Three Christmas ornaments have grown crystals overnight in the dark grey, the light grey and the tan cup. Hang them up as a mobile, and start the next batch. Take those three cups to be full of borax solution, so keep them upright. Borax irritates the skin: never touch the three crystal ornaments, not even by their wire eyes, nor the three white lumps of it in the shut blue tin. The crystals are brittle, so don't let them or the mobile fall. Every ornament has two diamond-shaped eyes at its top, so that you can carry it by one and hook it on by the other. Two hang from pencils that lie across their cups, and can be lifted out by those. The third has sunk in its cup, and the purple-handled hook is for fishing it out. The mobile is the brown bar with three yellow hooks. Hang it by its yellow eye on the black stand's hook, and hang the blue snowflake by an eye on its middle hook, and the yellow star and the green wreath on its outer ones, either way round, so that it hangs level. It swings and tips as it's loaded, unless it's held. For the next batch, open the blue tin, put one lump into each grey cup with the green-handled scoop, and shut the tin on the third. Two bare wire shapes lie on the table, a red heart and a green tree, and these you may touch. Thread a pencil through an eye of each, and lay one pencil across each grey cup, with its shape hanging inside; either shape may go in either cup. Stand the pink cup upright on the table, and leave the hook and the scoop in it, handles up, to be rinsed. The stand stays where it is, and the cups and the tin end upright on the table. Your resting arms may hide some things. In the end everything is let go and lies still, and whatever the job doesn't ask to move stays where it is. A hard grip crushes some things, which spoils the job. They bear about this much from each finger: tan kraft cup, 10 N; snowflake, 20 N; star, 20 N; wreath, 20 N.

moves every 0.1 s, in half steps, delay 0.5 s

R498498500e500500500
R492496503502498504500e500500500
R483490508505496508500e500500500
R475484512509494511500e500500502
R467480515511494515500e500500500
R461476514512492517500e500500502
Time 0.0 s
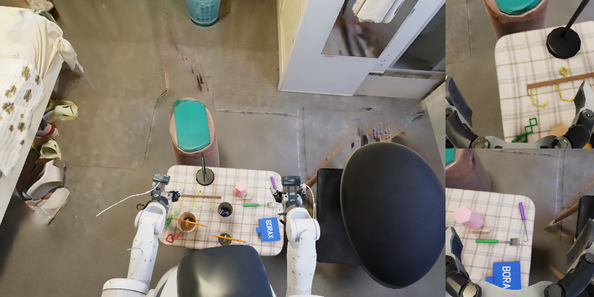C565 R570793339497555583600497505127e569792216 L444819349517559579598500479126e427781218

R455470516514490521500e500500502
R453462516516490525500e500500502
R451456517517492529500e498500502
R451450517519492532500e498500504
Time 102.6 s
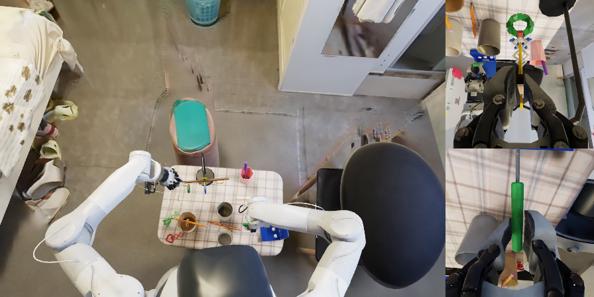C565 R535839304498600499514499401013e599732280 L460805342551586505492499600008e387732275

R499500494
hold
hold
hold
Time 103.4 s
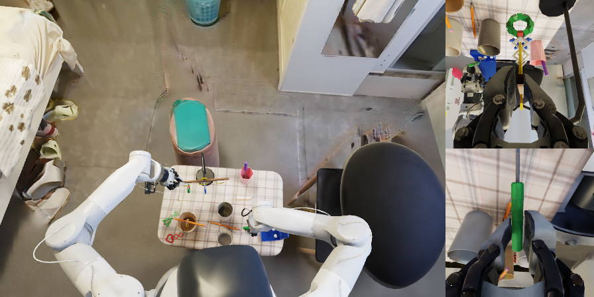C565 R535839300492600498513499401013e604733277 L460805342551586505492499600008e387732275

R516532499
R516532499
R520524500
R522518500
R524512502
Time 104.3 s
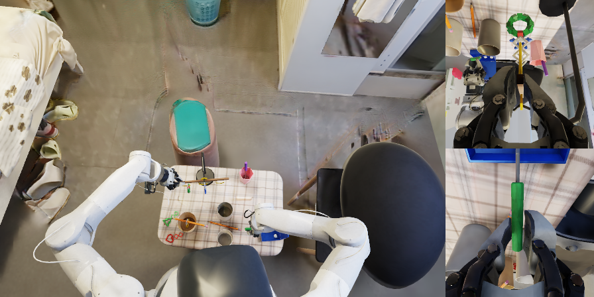C565 R538847300492600498513499401013e604736276 L460805342551586505492499600008e387732275

R522502502
R516502502
R510502503502500498490
R504502502501500494490
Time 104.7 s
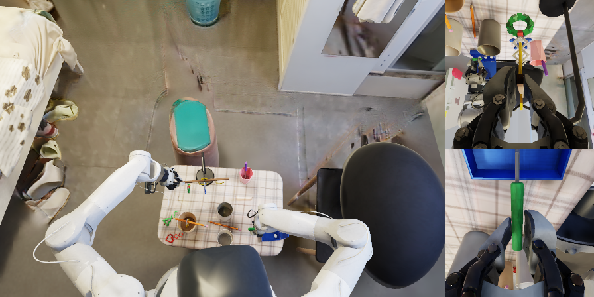C565 R543848300492600498513499401013e605736274 L460805342551586505492499600008e387732275

R500500500501500492490
R490498499501498486490e477512516
R484498500502498478490e464516525
R472496499502500476490
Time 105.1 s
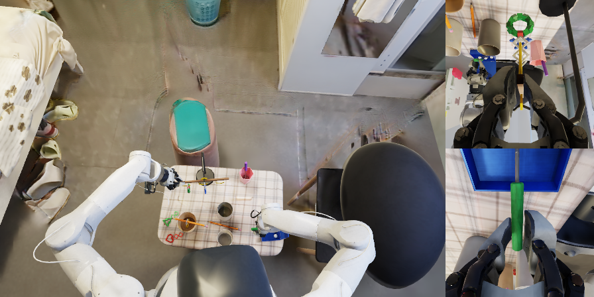C565 R546849300493600498513499401013e607736273 L460805342551586505492499600008e387732275

R470494499501500472490
R468484499502498476490
R466474499502498484490
R474462500503500492490
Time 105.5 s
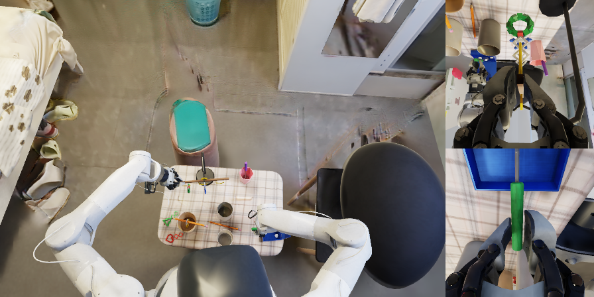C565 R546849300503600499513499401013e603737276 L460805342551586505492499600008e387732275

R476456502
R484464503
R488472503500498502490e497472508
R494486503e497478506
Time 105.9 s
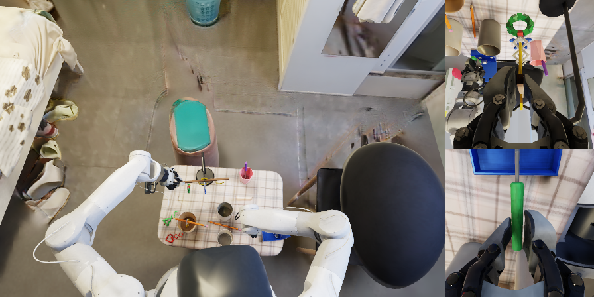C565 R540846300521598500512497401013e593739282 L460805342551586505492499600008e387732275

R500494504
hold
hold
hold
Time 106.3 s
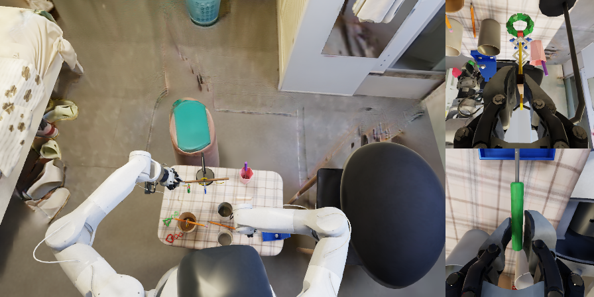C565 R536839299522597500512498401013e590737284 L460805342551586505492499600008e387732275

R490496505500498500490
R478490506500494502490
R455480512500488502490
R439472516500484502490
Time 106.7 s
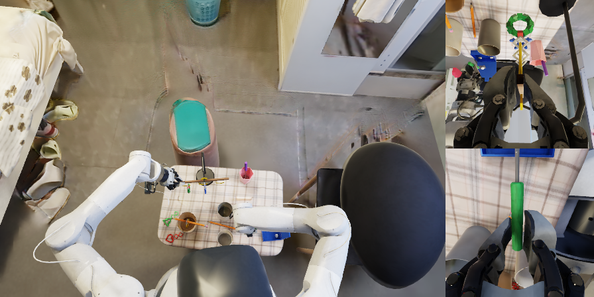C565 R536838300522598501513498401013e589734285 L460805342551586505492499600008e387732275

R455480514502490502490
R457480514502490502490
R445474513500484502490e457480516
R439472516500482504490e455476516
R443472517502482504490
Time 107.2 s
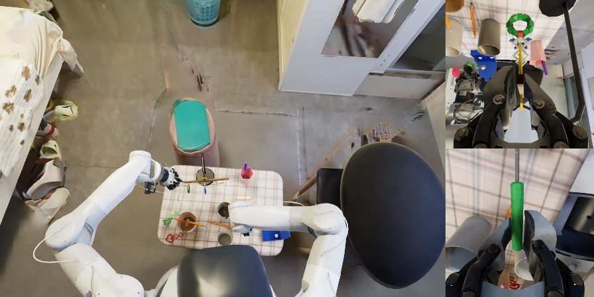C565 R530835301521598501519497402013e586734287 L460805342551586505492499600008e387732275

R441470516502482504490
R443470513500484504490
R441476514500484504490
R437478514500482504490
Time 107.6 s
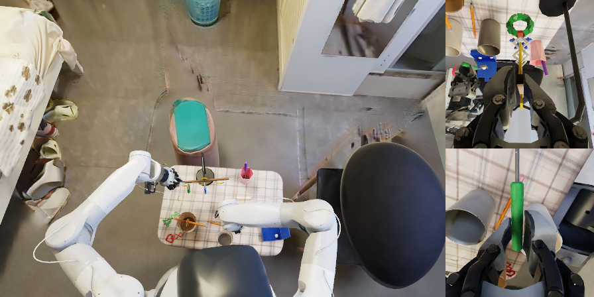C565 R519831303519598503529498404013e578731290 L460805342551586505492499600008e387732275

R439480512500484504490
R449490511500488504490
R459498508500490504490
R467502507500492504490
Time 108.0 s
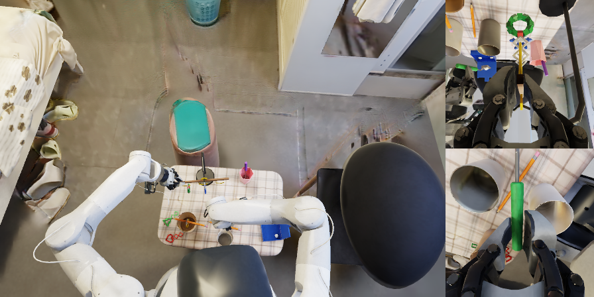C565 R508826305516599506540499409013e570729292 L460805342551586505492499600008e387732275

R472502505498494502490
R478500504
R484500501500498502490
R486502501500496502490
